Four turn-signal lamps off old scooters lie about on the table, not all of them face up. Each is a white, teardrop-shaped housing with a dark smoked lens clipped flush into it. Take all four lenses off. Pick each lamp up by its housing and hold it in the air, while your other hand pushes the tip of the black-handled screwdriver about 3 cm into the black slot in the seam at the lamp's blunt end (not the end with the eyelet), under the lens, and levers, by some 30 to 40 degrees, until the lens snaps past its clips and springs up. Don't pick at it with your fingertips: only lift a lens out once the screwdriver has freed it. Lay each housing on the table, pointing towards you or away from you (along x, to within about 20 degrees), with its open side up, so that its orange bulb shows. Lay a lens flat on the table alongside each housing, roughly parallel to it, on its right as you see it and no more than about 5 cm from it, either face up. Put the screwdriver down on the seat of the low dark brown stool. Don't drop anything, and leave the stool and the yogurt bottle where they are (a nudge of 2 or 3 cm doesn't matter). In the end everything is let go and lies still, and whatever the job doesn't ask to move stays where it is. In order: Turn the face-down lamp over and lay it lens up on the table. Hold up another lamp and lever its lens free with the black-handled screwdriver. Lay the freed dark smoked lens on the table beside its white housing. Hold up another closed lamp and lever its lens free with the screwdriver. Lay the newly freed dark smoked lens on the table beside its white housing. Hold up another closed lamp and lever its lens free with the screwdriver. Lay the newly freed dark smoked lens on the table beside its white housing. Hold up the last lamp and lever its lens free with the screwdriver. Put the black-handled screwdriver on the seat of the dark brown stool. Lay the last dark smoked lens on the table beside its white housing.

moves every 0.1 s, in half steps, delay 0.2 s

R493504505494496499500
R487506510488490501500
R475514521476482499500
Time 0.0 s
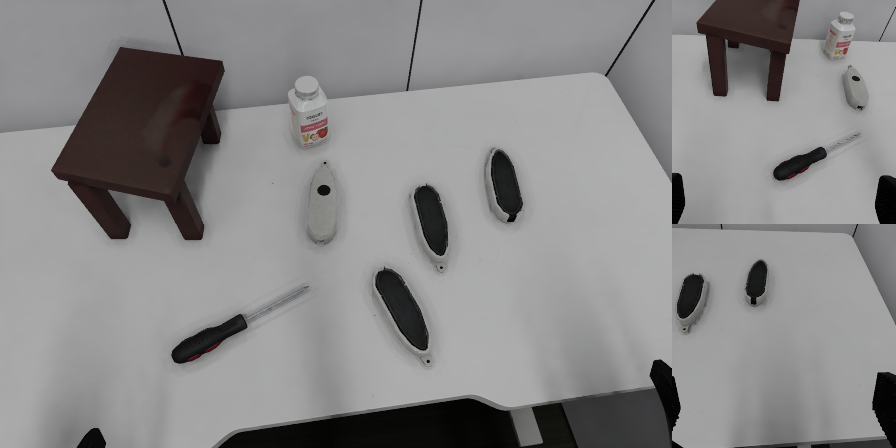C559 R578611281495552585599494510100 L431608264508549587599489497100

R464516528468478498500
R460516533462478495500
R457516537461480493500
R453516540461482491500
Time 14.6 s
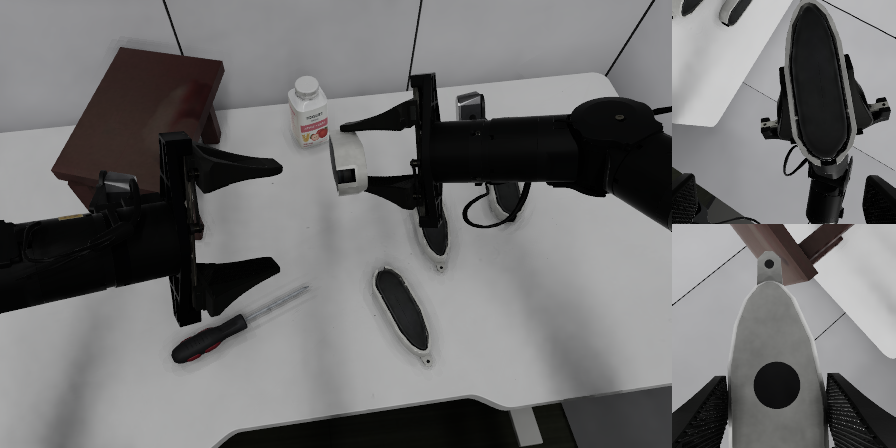C559 R495599328408532524510576436049 L480590306586531540506415553087

R497476479505498511490 L516486514492498487500
R494476481505498511490 L514486514492498487500
R494476481505496511490 L514486516492498487500
R494474485505496509490 L511488511495500491500
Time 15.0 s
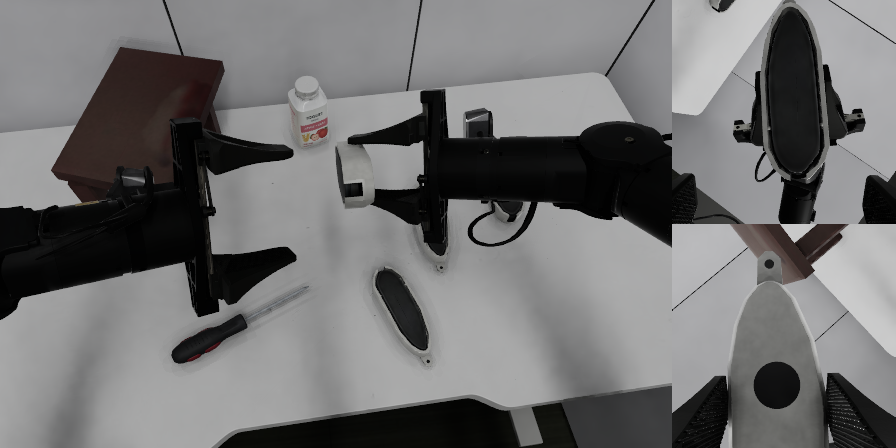C559 R497601326408531526507576435049 L483589308588527539499419558087

R492472487505496509490 L511488511495500491500
R491470489503496508490 L511488509495500491500
R491470489503496508490 L509490507497500492500
R491470489503496508490 L507492505499500494500
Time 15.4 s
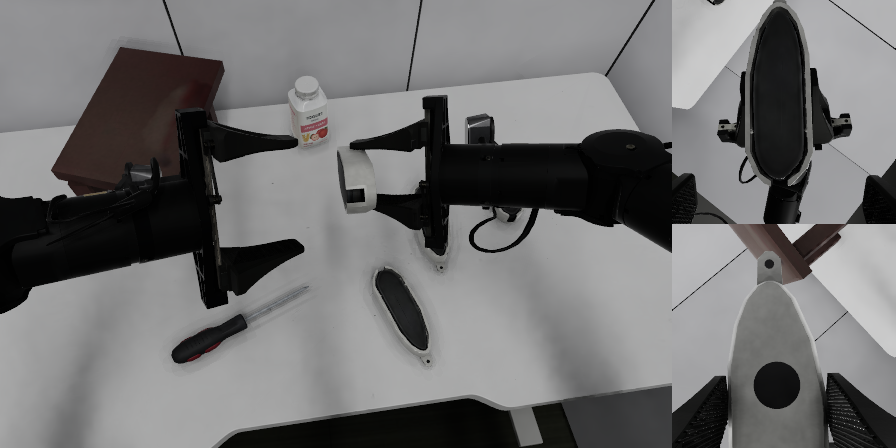C559 R497601325409531526507576436049 L484588310588526539497420560087

R491470489503496508490 L505492505
R491470489503496508490 L504494502
R491472489503496508490 L504494502
R491478491503496506490 L504494502
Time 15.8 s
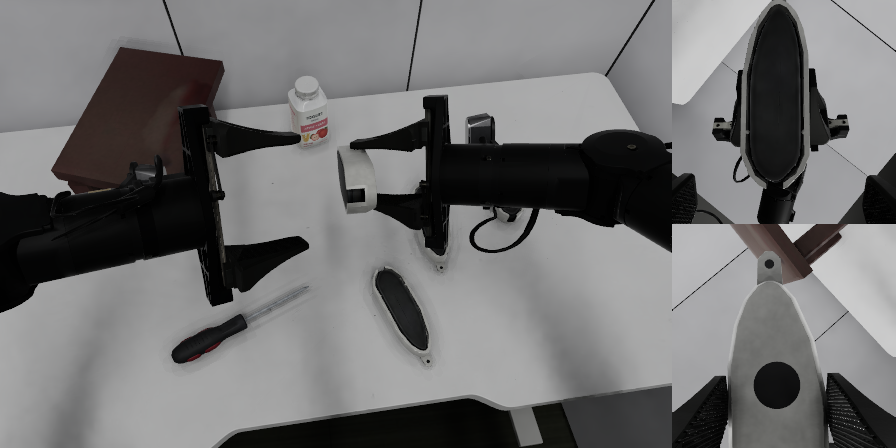C559 R497600325408530527506576436049 L484588310589525539496421561087

R493484493503496504490 L504494502
R495488495 L504494502
R497488496 L504494502
R497490496 L502494502
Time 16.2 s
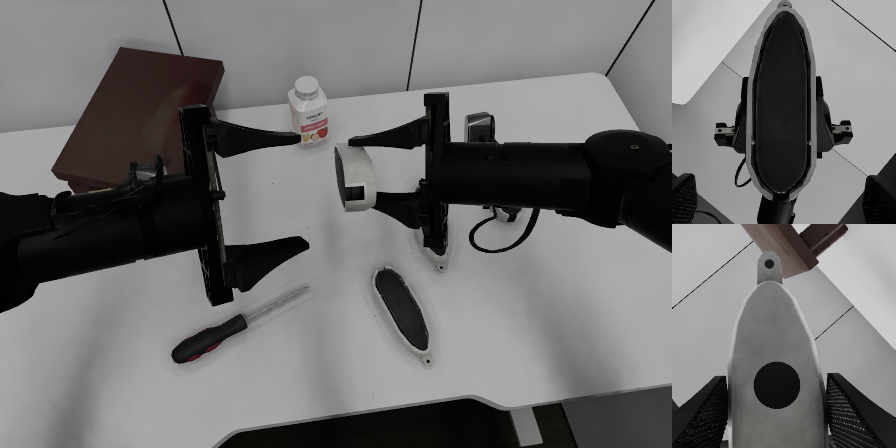C559 R496599325408528526505577436049 L485588310589525539495421561087

R497490496 L500496502
R496490498
R496490498
R496490498
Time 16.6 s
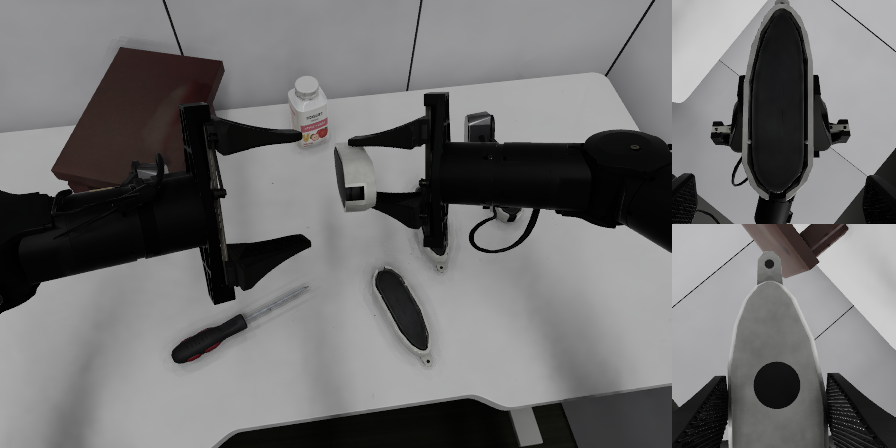C559 R496598324407528526505577436049 L485587310589524539495421561087

R496490498
R496490498
R496492498
R498494498
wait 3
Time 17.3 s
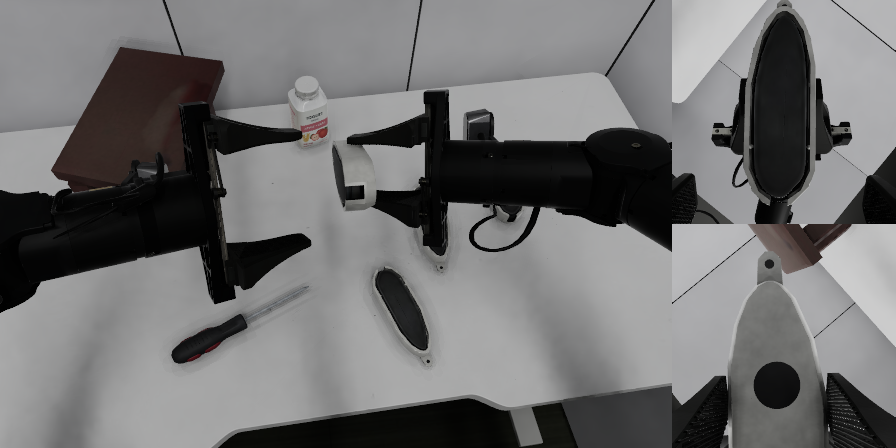C559 R496598324407527525505577437049 L485587310589524539495420560087

L519506506
L537510513500502502500
L531510512
L528508516
L528508516
L531508514
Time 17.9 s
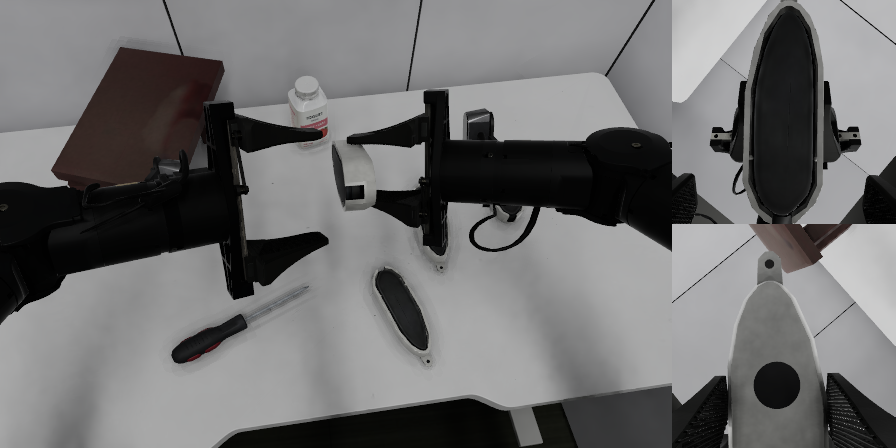C559 R496597324407527525505578437049 L490589312589525538496421561087

L525508513
L515504510
L513504508500498502487
L513504508500498502487
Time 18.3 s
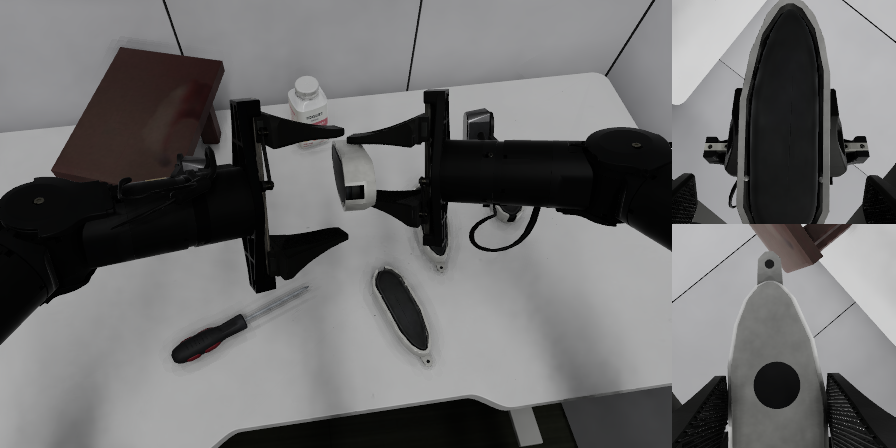C559 R496597324407527525505578437049 L494590314589525538496421561087

L515504508500498500493
L515506508
L513504506500498500495
L509502505
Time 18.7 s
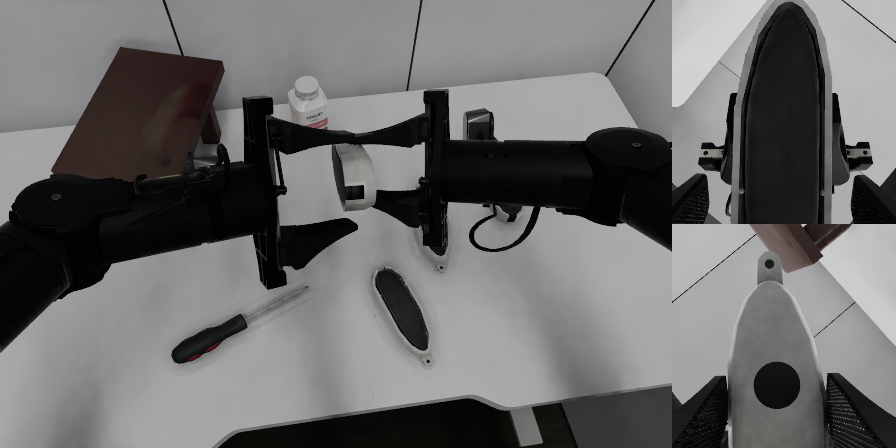C559 R496597324407527525505578437049 L496591315589525538496421561074

L506500503
hold
hold
hold
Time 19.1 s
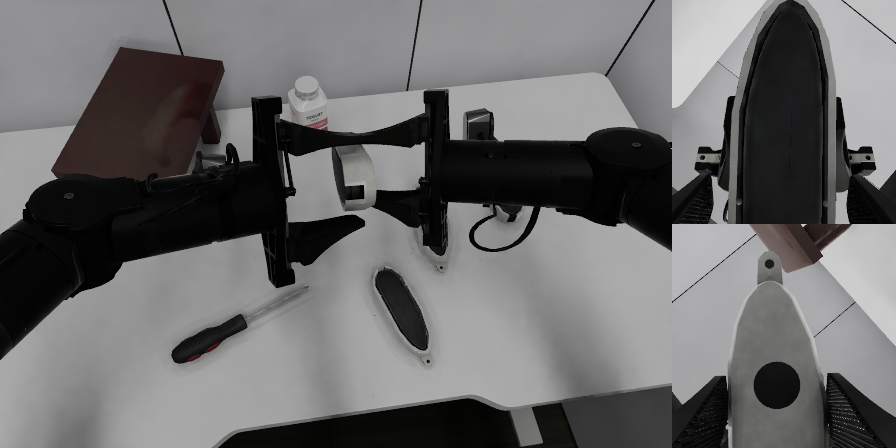C559 R496597324407527525505578437049 L497591315589525538496421561070

hold
L500500502500500502465
L500500502500500500465
L500502500500500500480
L500502500500500500486
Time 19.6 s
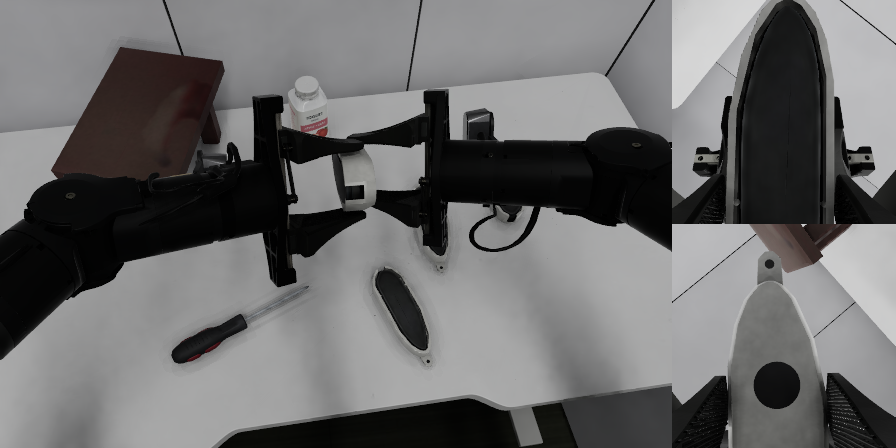C559 R496597324407527525505578437049 L497591316589525539496421561050

L500502500500500502486
L500504500500500502486
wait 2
R500502500498500500530
R500500500498500500530
R500502500498500500520
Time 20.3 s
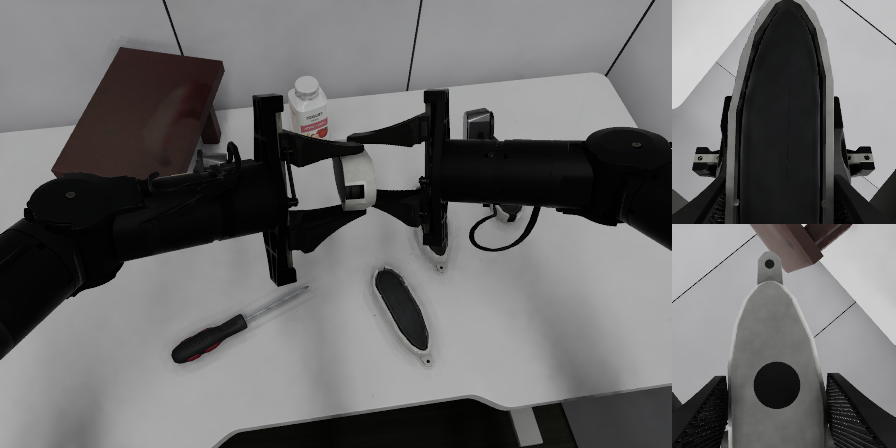C559 R496597324407526525505578437057 L497591316589525539496421561050

R500506502 L500496498
R500508502 L500496496
R500508502 L500496498
R502510502 L498496498
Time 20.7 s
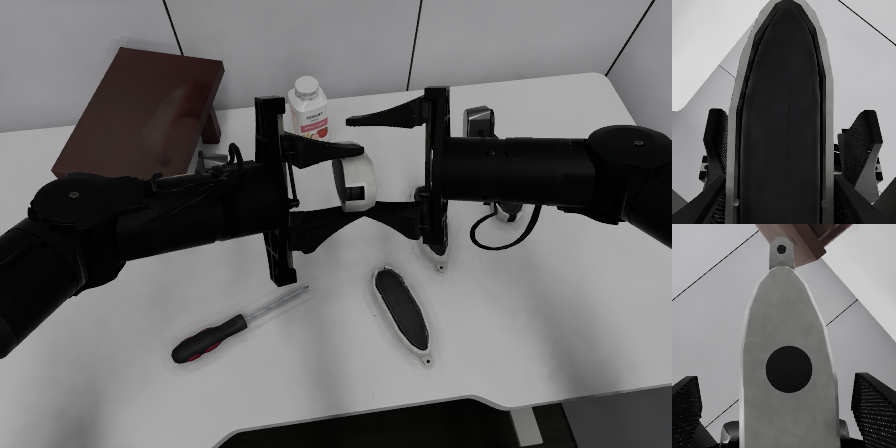C559 R496596324407526525505578438077 L497592316588526539497421561050

R523504497 L498494498
R543500493 L498496498
R566502486503502492500 L498494498
R583512484510504485500 L498494498
R576520485510504483500 L498494498
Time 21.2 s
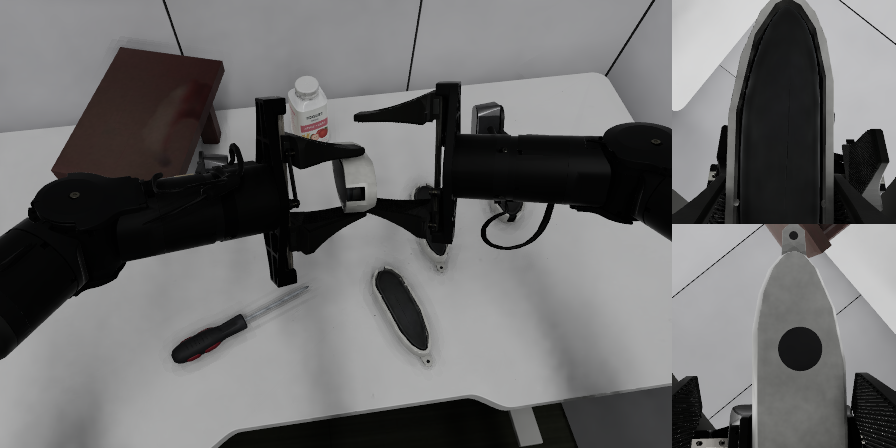C559 R500593322406524525504579439077 L498592316588526539497421561050

R566530490517504478500 L504502497506504503490
R559538493526502471500 L511510495509508509490
R559544495532502466500 L521526495516518518490
R559546497533504464500 L529538496521524527490
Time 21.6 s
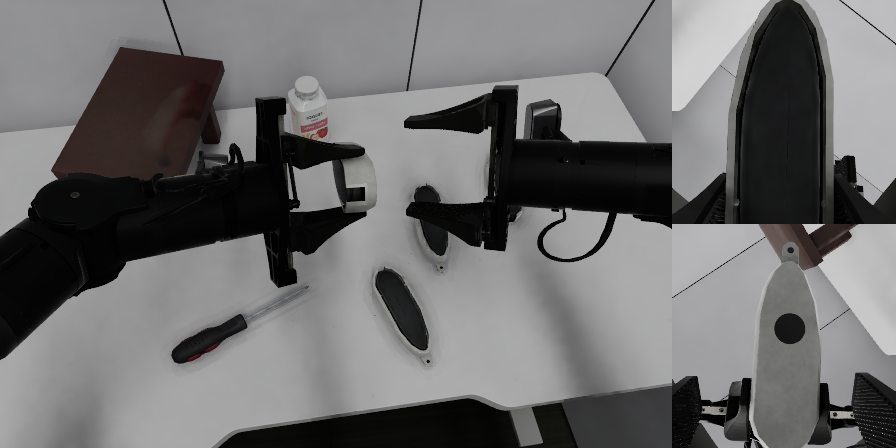C559 R511593320409529529510585448077 L498592315589527538498420560050

R559546497533504464500 L533544492527528529490
R560546501533504462500 L536544488527532529490
R562546504533504460500 L536544486529534528490
R564546504533506460500 L536544488529534528490
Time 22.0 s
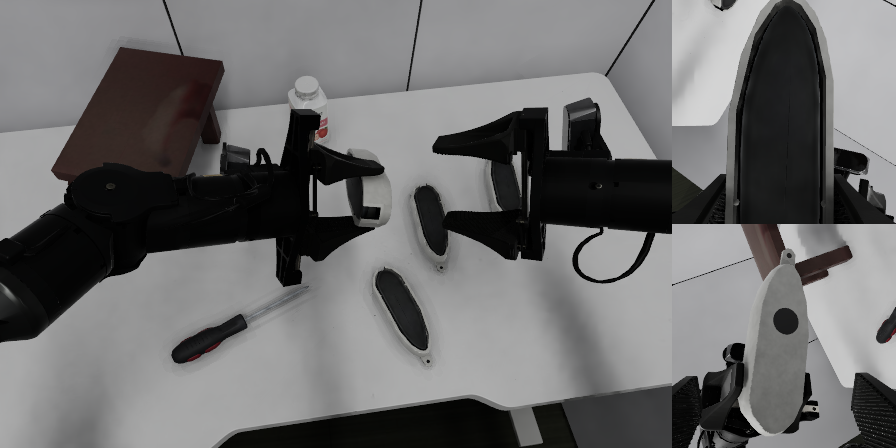C559 R519596318414537535526590466077 L502600315588537530518415550050

R564546504533506460500 L536544488529536528490
R564544504533504458500 L534544488527536528490
R566544504531504458500 L534544488527536526490
R566542504531504458500 L532542488527536526490
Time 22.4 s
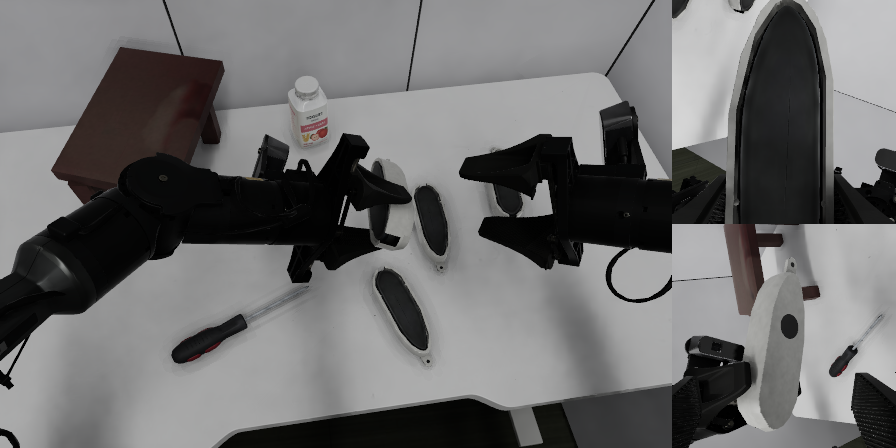C559 R527600316422546543543589484077 L508608315586547520540414532050

R566544504530502455500 L532542488529536524490
R566542504528502455500 L532542488529536524490
R568542504526502455500 L531542490530538522490
R568542504526502455500 L531542490528538522490
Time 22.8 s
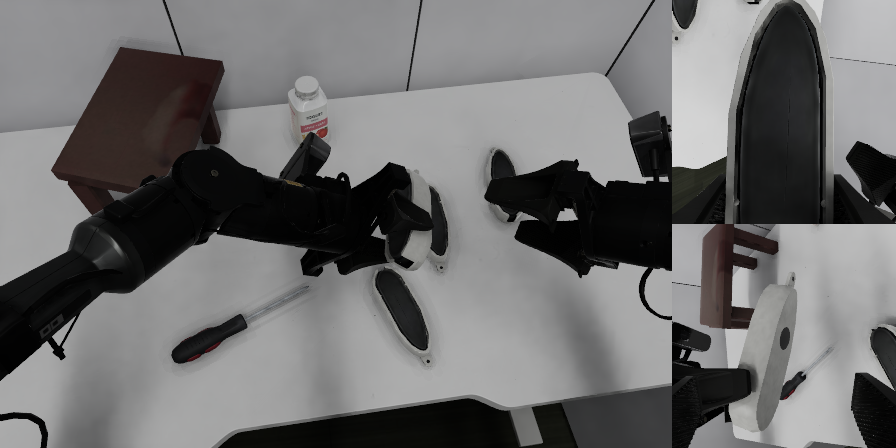C559 R536604315432553550561579500077 L513615313582556512556417510050

R568540502526500453500 L531542490528538522490
R570540503524500453500 L530542490528538522490
R570540503524500451500 L529540492530538520490
R570540503522500450500 L529540492530538520490
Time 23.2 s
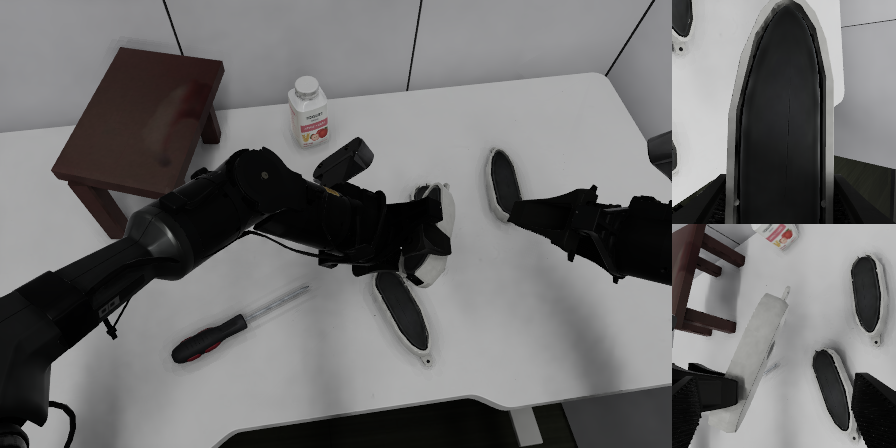C559 R545608314443559557577563513077 L519623312576565505565425486050

R570538501520500450500 L529540492528538520490
R572538501518498450500 L529540492528538520490
R572536501516498450500 L529540494528540518490
R570536501514498449500 L529540494528540518490
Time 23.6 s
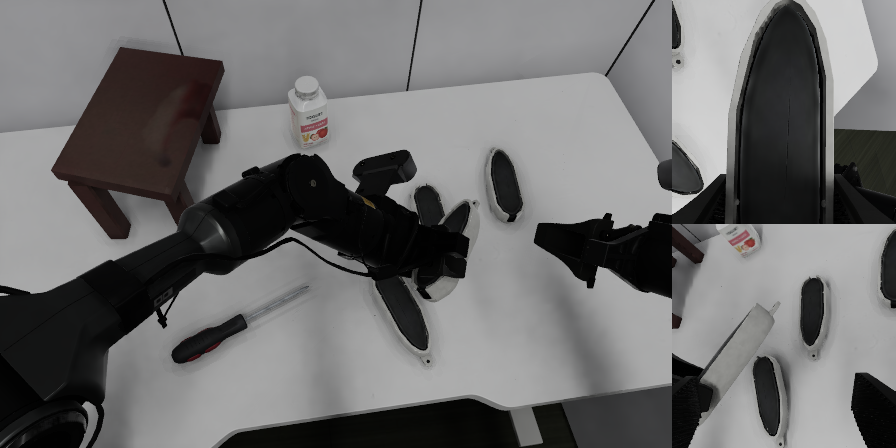C559 R554612313456564563589540522077 L524631311569573500567437462050

R566532500512498453500 L529540494528540518490
R562530502509498457500 L527540493528538518490
R552526502506498465500 L527540493528538518490
R544524501505500472500 L527540495528538516490
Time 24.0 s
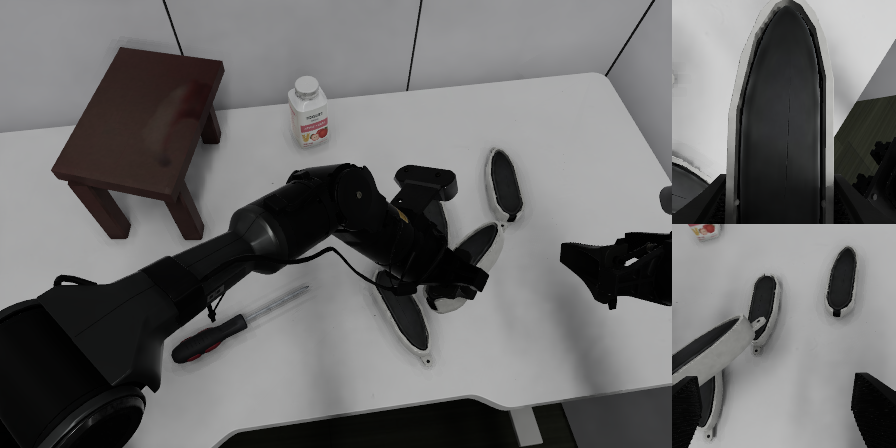C559 R563615312469568567595516528077 L529638310561579497562450439050

R536520502503500478500 L529540496528540516490
R530518504502502482500 L529538496528540516490
R524514505501502488500 L529540496528540516490
R520512504501504492500 L529540496528538516490
